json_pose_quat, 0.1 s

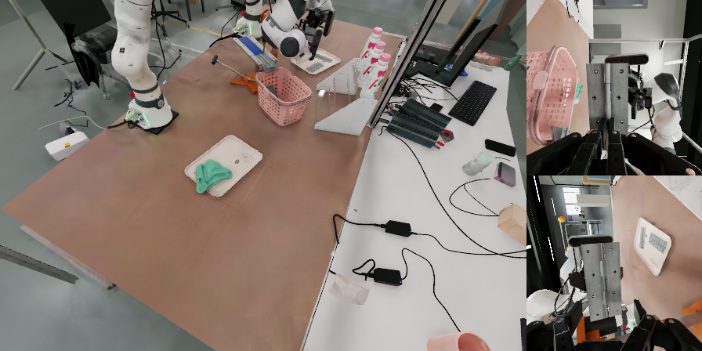R 511 8 335, -17 95 -28, -3 -28 -96, 73. L 508 62 332, 1 -100 0, 2 0 100, 7. Camera 845 -1154 858, -22 54 -81, 90 44 5
{"right": {"position": [0.511, 0.008, 0.335], "rotation": [0.597, -0.798, -0.037, 0.076], "gripper": 0.073}, "left": {"position": [0.508, 0.062, 0.332], "rotation": [0.708, 0.706, 0.010, -0.002], "gripper": 0.007}}

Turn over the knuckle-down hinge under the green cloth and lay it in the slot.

{"right": {"position": [0.509, -0.013, 0.339], "rotation": [0.532, -0.837, -0.060, 0.112], "gripper": 0.032}, "left": {"position": [0.507, 0.063, 0.332], "gripper": 0.000}}
